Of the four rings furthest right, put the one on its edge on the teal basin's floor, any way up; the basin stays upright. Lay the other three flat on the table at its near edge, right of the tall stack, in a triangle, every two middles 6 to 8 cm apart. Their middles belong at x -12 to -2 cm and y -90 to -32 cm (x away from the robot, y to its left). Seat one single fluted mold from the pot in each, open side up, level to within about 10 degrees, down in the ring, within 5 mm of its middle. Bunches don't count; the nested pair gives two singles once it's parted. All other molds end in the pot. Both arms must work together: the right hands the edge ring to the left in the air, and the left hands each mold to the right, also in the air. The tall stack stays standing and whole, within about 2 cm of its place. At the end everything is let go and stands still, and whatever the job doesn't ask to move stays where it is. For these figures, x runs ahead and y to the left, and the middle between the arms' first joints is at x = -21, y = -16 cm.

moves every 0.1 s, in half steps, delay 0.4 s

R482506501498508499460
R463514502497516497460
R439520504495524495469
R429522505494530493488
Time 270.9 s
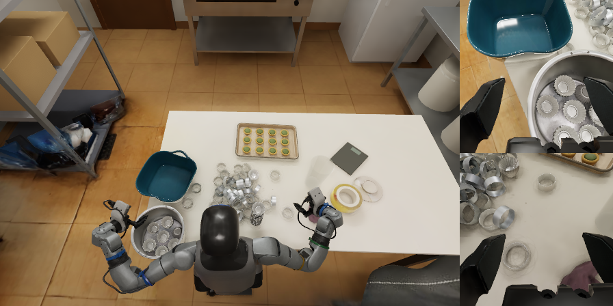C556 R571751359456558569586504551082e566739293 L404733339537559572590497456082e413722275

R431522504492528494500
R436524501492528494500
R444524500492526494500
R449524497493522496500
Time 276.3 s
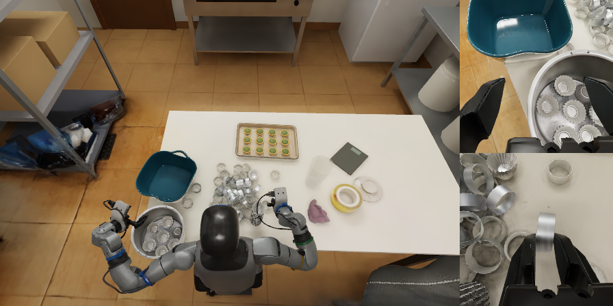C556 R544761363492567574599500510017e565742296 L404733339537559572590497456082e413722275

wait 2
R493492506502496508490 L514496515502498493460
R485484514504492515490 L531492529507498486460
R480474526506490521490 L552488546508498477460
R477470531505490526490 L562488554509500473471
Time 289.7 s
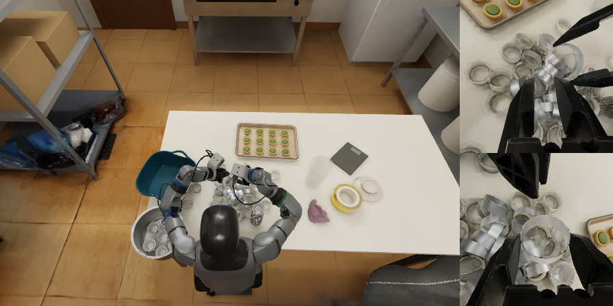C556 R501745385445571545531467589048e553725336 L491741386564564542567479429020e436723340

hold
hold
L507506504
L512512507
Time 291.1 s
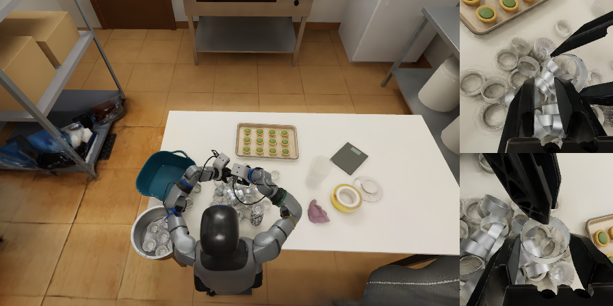C556 R501745385445571545531467589048e553725336 L497744388565564542566480428020e440724342

L503508505
L501506504500500500480
L499504502500500500480
L498502501500500500493
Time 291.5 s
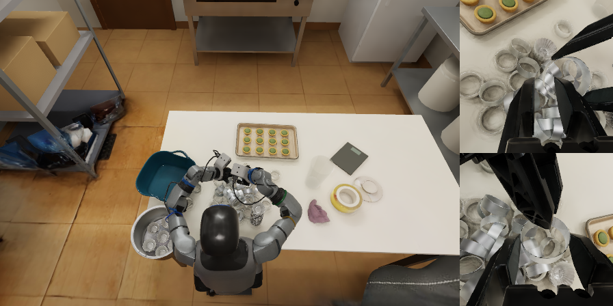C556 R501745385445571545531467589048e553725336 L498746389565564542566480428020e441724342

L496502501
L496504501
L496504501
L498502501
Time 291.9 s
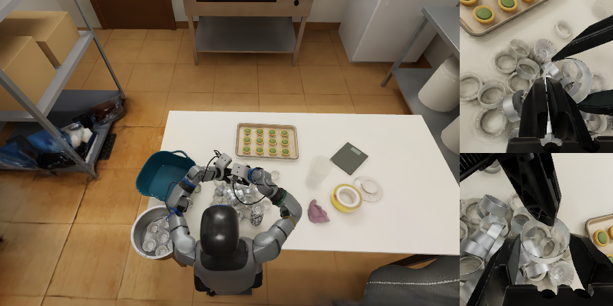C556 R501745385446571545531467589048e553725336 L499746389565563542566480428003e442724342

L498502501
hold
hold
R500500500500500500516
R500500500500500500516
R500498500500500500511
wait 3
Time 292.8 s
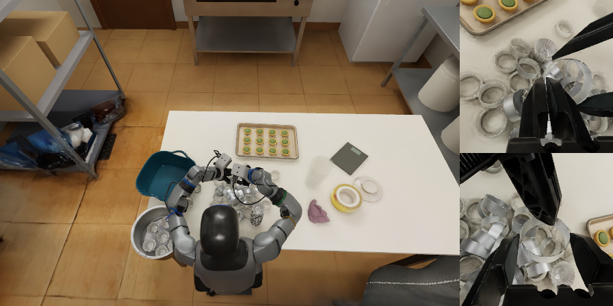C556 R501745385445571545531467589057e553725336 L499746390565564542566480428002e442724342

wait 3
R511490493
R521478484
R543484474497508505500 L478500502499500502498
R558500468493516512500 L453500504497498505498
R563518473492520515500 L429502507498498509498
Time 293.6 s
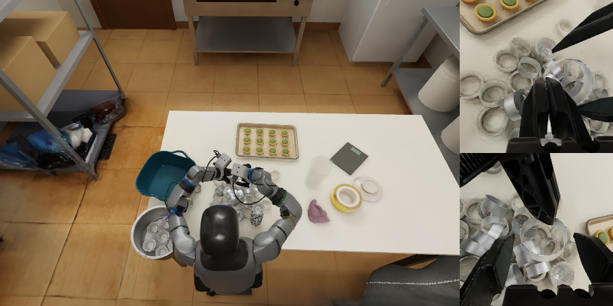C556 R501745385445571545531467589063e554725335 L499747390564564542567480428002e441724342

R557520483494520516500 L422504504497498511498
R555524489494520516500 L418504503497498513498
R536512495499512513500 L446504500496500509498
R538514494499512511500 L444506499496498509498
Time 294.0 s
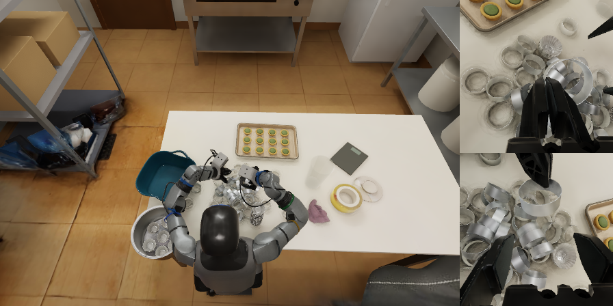C556 R510744381446571546539472588063e559725330 L493746390564565542567480429002e439723341

R548522493497514511500 L434504499496496509498
R561532490493516514500 L414504502497492511498
R542518495497510511500 L442504499496496507498
R540512493499508511500 L442506499496496507498
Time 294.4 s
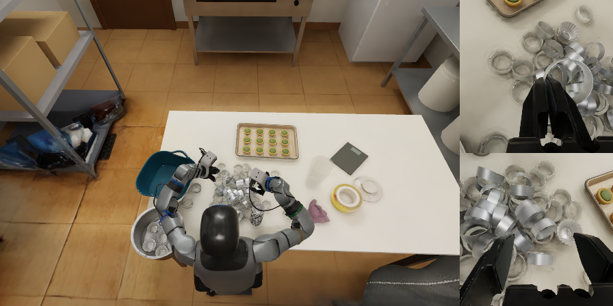C556 R519749378446569549550479584063e563730322 L482746391559568542569483430002e433720339

R542518489496508509500 L430504502496494509498
R552526484494508510500e504518462 L412506503497492511498
R535514491498504507500e502514475 L438508502498494509498
R537512490499506504500 L438510502496494509498
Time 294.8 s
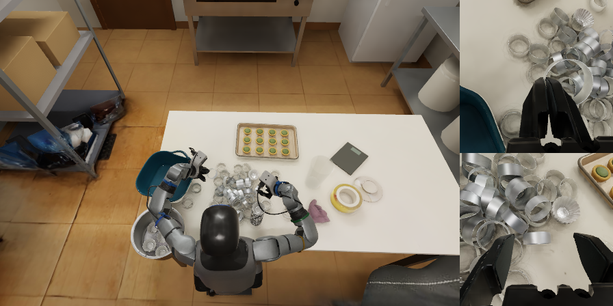C556 R528754377446566551559486580063e566733314 L469745390555572542572484432002e428717335

R538516481497506505500 L428508503497492511498
R544520478497506505500 L410510504495488514498
R529512486 L432510502496490509498
R527510484499502504500 L434520501495492512498
